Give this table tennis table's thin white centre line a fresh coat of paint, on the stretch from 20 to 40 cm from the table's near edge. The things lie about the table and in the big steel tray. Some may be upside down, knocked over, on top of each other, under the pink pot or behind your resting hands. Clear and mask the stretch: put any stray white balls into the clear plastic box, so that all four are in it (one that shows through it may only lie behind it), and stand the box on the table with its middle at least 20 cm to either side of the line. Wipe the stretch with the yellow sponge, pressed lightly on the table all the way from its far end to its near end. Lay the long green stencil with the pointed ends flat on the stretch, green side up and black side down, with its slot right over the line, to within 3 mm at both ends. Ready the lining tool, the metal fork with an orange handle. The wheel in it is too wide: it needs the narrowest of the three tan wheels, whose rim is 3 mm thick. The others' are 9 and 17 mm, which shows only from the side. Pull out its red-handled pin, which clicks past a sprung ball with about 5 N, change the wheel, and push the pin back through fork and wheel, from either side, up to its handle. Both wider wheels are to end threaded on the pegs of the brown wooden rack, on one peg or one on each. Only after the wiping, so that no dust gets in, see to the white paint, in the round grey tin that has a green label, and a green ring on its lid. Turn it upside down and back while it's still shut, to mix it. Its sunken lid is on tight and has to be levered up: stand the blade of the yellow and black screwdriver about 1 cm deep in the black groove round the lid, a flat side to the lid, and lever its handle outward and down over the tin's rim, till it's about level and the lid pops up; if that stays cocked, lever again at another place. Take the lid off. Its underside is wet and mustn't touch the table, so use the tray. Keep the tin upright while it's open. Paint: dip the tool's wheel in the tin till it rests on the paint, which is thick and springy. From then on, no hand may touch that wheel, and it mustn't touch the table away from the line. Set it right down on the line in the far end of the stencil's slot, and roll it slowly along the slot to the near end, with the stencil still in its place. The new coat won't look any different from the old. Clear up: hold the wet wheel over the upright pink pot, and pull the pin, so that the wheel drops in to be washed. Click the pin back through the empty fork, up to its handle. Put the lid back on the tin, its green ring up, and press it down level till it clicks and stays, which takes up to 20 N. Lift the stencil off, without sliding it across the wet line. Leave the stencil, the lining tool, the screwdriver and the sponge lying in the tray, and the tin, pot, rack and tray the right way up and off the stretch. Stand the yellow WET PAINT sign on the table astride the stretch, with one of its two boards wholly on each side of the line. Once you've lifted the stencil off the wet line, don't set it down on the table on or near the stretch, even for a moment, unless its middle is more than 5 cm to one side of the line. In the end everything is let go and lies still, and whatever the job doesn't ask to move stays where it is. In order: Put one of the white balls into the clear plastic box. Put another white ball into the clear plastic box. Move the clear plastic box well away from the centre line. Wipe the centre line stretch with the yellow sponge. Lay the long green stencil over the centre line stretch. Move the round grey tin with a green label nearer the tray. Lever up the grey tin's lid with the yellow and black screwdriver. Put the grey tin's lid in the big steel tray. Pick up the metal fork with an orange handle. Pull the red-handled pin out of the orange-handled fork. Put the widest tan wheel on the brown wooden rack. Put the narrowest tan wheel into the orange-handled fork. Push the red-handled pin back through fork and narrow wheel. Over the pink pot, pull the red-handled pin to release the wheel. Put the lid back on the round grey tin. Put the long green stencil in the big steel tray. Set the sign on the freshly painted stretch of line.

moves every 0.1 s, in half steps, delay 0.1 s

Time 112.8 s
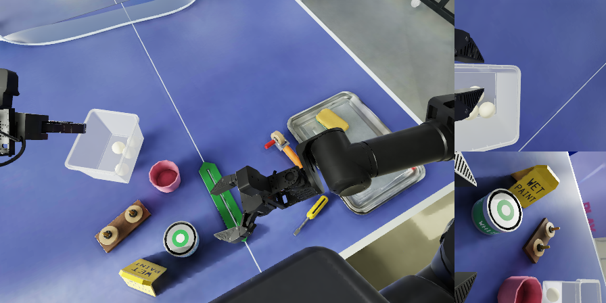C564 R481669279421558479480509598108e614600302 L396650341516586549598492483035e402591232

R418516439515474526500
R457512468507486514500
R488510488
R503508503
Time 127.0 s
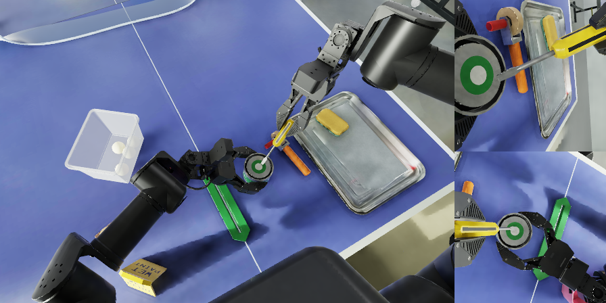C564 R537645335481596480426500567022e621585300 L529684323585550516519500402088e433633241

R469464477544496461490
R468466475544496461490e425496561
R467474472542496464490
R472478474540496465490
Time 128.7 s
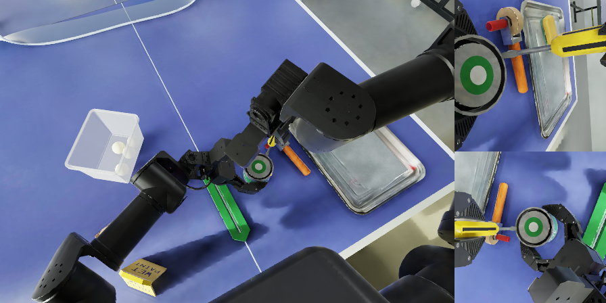C564 R530643330520595523425499567022e599569314 L529684323585550516519500402088e433633241

R505516498e494480499
R504514500e492472499
R504506502
R502510501
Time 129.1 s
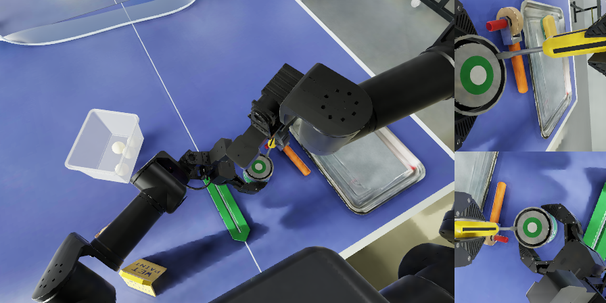C564 R531645330520595522425500567022e598567314 L529684323585550516519500402088e433633241

R501514498
R501516498e486486502
R501516498e486482502
R501512498
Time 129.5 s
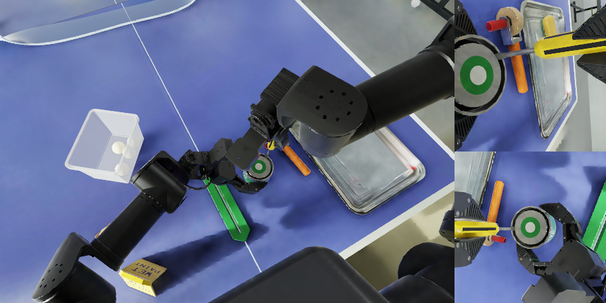C564 R530648330520595522426500567022e597566314 L529684323585550516519500402088e433633241

R501514498
R500500500
hold
hold
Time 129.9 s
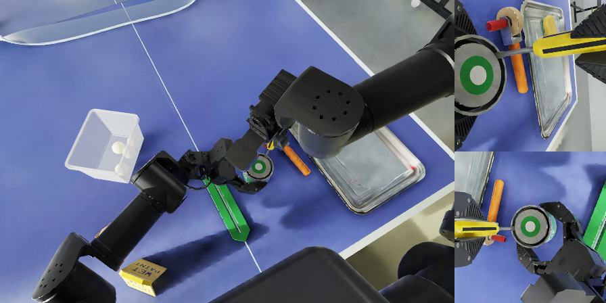C564 R530648330520595523425499567022e597565314 L529684323585550516519500402088e433633241

hold
R508504506492500507490
R516504514484500517490
R520506518478504521490
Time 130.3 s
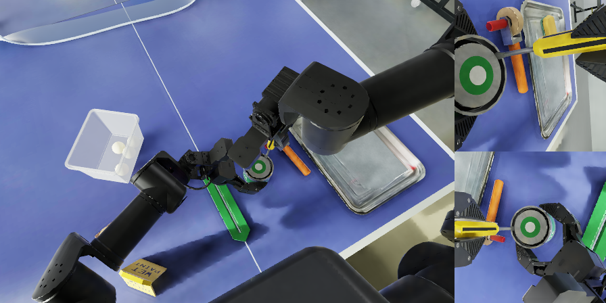C564 R531648331515597518425499566022e603568311 L529684323585550516519500402088e433633241

R520506518478504521490
R520508518478502521490
R519510517478502521490
R517512516476502520490
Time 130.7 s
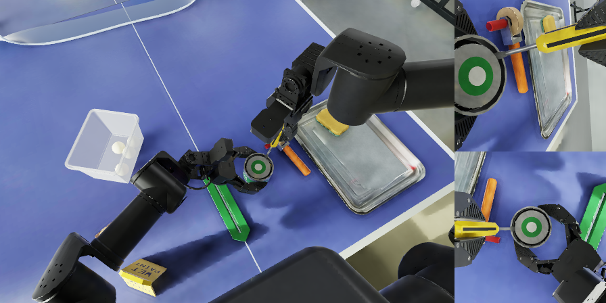C564 R535649335500600502425499567022e616574304 L529684323585550516519500402088e433633241

R517514516476502520490
R517514516478502521490
R517516516478502521490
R518516519478502519490
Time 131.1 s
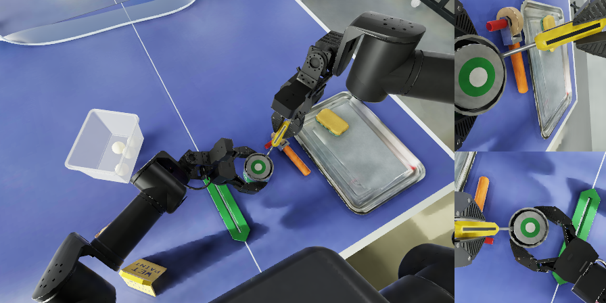C564 R538652338486598485425499566022e621578300 L529684323585550516519500402088e433633241

R520516520478502519490
R520520518477502518490
R520522520477502518490
R519524517477502518490
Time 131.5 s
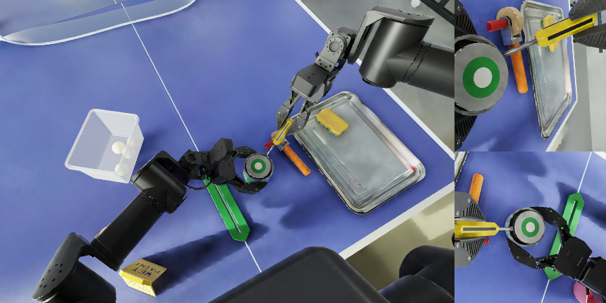C564 R540654341472591470425499567022e621580300 L529684323585550516519500402088e433633241

R519526515477502518490
R518528514477502518490
R516530514477502516490
R517532512477500516490
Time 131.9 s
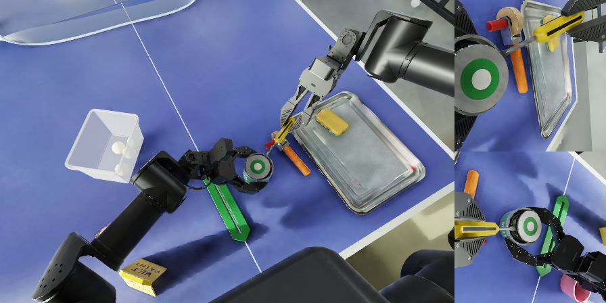C564 R543657344459580457426498567022e616583304 L529684323585550516519500402088e433633241

R516534509477500518490
R521524516484502511490
R528512521490502502490
R528486530501500498490
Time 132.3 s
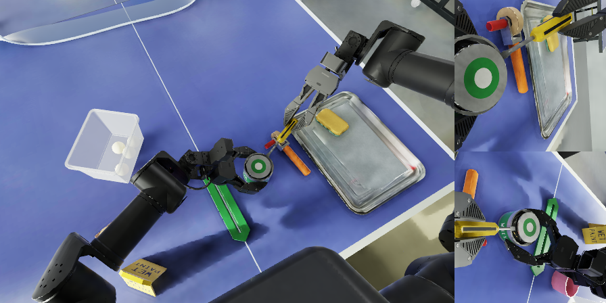C564 R547660348452571448426500567022e610587309 L529684323585550516519500402088e433633241

R528474536508500493490
R517478525506500496490
R504490511
hold
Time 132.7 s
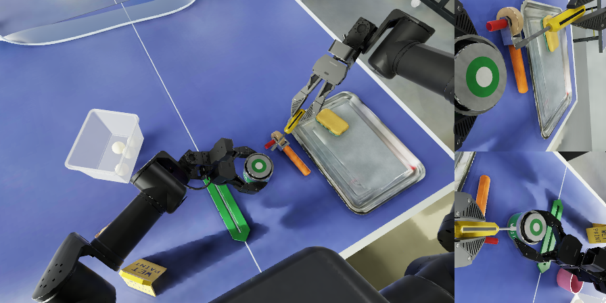C564 R551657352454574450426499567022e608587310 L529684323585550516519500402088e433633241

hold
hold
R509484495500506500490
R517466490499512502490
R559482476500534509490
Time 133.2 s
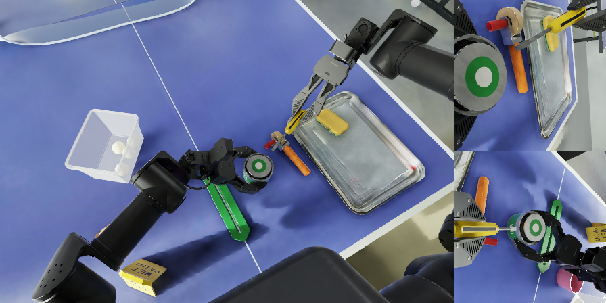C564 R552654351452573452429500570022e615586304 L529684323585550516519500402088e433633241

R590512461501552513490
R615532449496560514490
R608530445496560514490
R607530447496560514490
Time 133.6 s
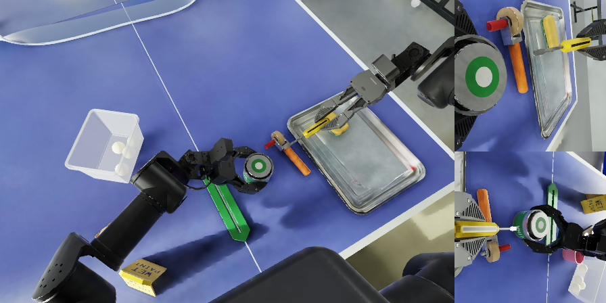C564 R571658344430568476462494592022e634586282 L529684323585550516519500402088e433633241

R608532445496560514490
R608534445496560514490e537486372
R608534445496560514490e524480383
R612538441492558512490
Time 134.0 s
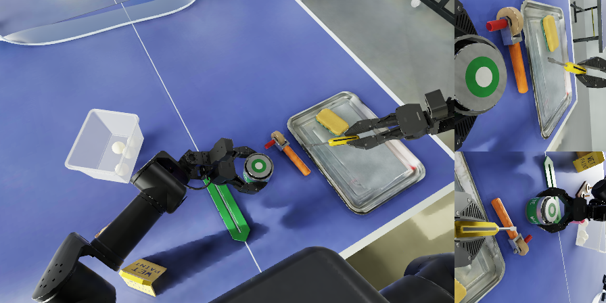C564 R592664335420560508505493600022e644587255 L529684323585550516519500402088e433633241

R609538442494560513490
R608536445496560514490
R606534444496560514490
R578552463498544510490
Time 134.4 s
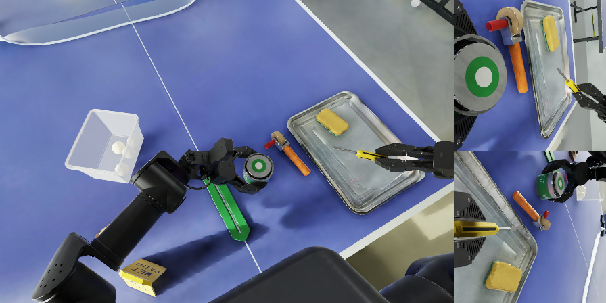C564 R612669326424554536541497591022e644587238 L529684323585550516519500402088e433633241

R547570473499528506490
R515562491500512504490
R504552495
R498526504500500500520
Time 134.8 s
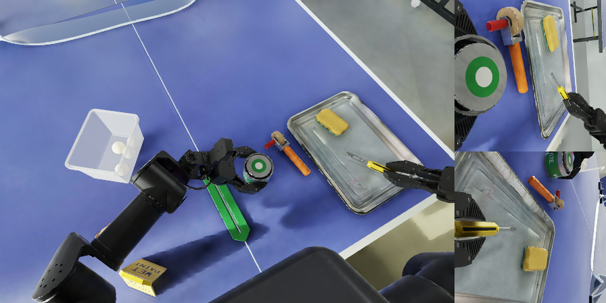C564 R621682322429551549556500583022e642595231 L529684323585550516519500402088e433633241

R497510501500500500520
R500502500500500500517
R498502499500500500507
hold
